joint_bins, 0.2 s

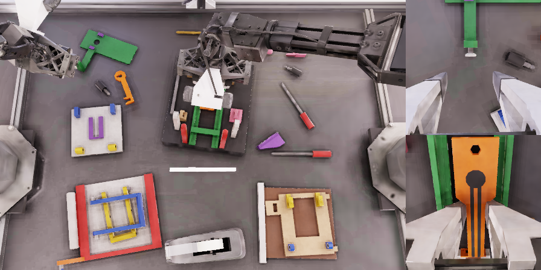R joints -25 32 -8 3 67 -107, 196 -19 50, -5 2 -100, 15 99 1, 15. L joints 49 -24 53 12 40 -27, 223 304 108, 35 -14 -93, -37 -93 1, 41. Camera -161 14 798, 30 -2 -96, -1 -100 1

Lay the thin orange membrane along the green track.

128 130 128 129 127 128 0 128 128 128 128 129 128 168
